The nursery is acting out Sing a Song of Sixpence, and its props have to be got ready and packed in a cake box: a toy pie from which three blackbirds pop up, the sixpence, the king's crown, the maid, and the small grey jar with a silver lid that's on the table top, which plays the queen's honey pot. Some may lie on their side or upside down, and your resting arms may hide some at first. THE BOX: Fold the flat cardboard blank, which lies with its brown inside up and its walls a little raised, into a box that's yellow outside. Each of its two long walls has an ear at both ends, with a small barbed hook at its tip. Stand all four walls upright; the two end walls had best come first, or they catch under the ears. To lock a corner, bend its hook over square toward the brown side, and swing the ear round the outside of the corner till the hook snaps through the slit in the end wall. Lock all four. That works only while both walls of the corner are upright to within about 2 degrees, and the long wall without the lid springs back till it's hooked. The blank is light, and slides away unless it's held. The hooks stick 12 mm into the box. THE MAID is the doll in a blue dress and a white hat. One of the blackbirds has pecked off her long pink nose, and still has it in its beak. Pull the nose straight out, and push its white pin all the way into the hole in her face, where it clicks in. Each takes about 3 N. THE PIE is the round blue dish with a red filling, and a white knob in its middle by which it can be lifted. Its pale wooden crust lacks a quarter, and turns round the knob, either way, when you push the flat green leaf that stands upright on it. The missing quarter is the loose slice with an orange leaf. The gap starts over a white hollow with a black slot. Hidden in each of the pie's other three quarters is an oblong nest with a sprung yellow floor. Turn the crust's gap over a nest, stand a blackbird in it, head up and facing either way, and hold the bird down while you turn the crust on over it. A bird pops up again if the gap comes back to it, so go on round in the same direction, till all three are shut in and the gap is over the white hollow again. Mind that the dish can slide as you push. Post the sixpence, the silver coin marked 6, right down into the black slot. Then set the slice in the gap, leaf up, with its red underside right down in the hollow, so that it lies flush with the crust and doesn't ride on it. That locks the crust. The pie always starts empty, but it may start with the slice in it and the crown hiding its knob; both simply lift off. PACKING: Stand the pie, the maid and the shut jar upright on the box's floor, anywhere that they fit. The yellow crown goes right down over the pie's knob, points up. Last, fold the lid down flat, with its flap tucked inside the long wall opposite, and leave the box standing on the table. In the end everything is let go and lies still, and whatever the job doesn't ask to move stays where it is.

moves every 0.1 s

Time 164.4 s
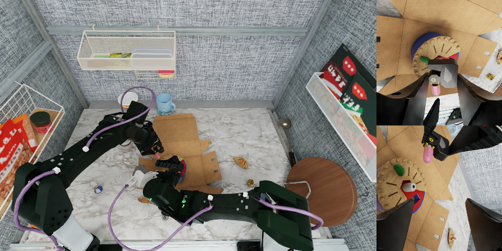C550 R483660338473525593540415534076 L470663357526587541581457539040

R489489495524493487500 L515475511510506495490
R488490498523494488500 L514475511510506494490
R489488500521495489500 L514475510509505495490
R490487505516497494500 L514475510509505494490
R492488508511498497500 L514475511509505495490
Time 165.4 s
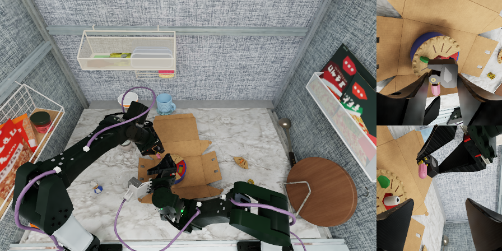C550 R479657340467505594522403513076 L470663357527587541582457538040

R492498512 L513474511510504494490
R493498509 L513474510509504495490
R494499506 L513474510509504495490
R494500505 L513474510509504495490
R495500505 L513474510509504495490
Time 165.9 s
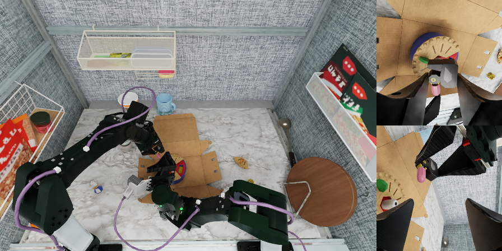C550 R478657342466505594523403513076 L471663358527587541582457538040

R495500505 L513474510509504495490
R495500505 L513474510509504495490
R495500505 L512476509509504495490
R495500505 L509482507507503496490
R496500504 L505489503504502497490
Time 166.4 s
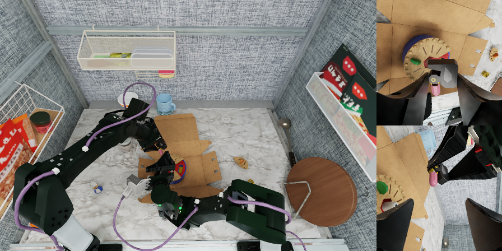C550 R477657342467504594523403513076 L473659360531584545581452534040

R498499502 L502491502503501498490
L502491502503501498490
L501491502503501498490
L501491502503501498490
L501491502503501498490
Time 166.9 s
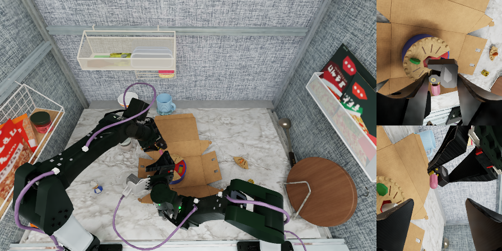C550 R477657343467504594523404512076 L474659360532584544581452533040

L501491502503500499490
L501491502503500499490
L501491502503500499490
L501491502503500499490
L500492502503500499490
L500492502503500499490
L500492502503500499490
L500492502503500499490
L500492502503500499490
L500493502
L500493501
L500494501
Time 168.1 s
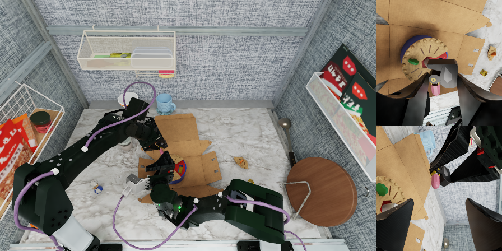C550 R477657343467504594523404512076 L474658360532583545581451532040

L499495500
L500496500
L500496500
L499496500
L499496500
L499496500
L499496500
L500496500
L499496500
L500498500
hold
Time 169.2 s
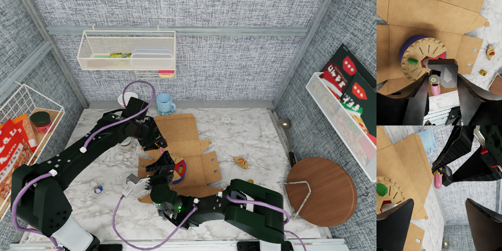C550 R477657343467504594523404512076 L474657360533582546581450531040

hold
R499500504501501500460
R497500507501502500460
R496501510501503500468
R496504512501503499494
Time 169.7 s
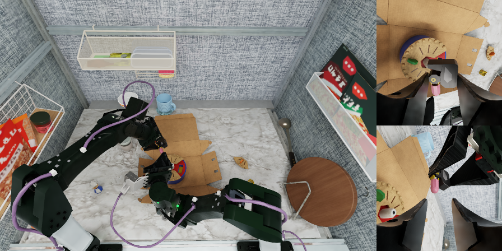C550 R475655344467502594525404511034 L474657360533582546581450531040

R497506513
R498506513
R499505510
R498505509
R497505508
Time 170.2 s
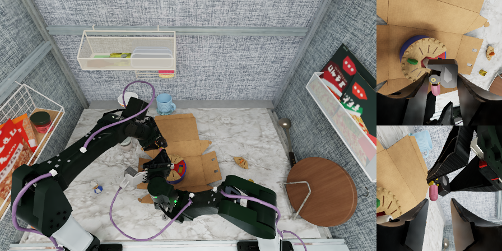C550 R475655348469502595525404510033 L474657360533582546581450531040

R497506508
R497507509
R497507510
R497507510
R498507507
